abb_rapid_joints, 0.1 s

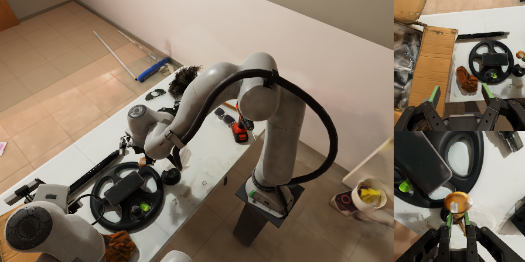R joints 25 10 6 -133 -1 143 -16, 446 -32 127, 0 0 -100, 77 -64 0, 29. L joints 6 -62 5 -161 1 126 11, 347 364 396, 46 2 -89, 0 -100 -2, 90. Camera -98 266 1125, 40 -45 -80, -75 -66 0
T_ROB_R: MoveAbsJ [24.9,10.0,6.4,-132.6,-1.2,142.6,-16.1], vmax, fine, tool0;
T_ROB_R: g_MoveTo 28.9;
T_ROB_L: MoveAbsJ [6.1,-62.2,5.3,-160.9,1.3,126.2,11.4], vmax, fine, tool0;
T_ROB_L: g_MoveTo 90.4;

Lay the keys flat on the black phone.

T_ROB_R: MoveAbsJ [26.4,12.6,7.9,-128.7,-2.3,141.3,-17.8], vmax, fine, tool0;
T_ROB_R: g_MoveTo 0.0;
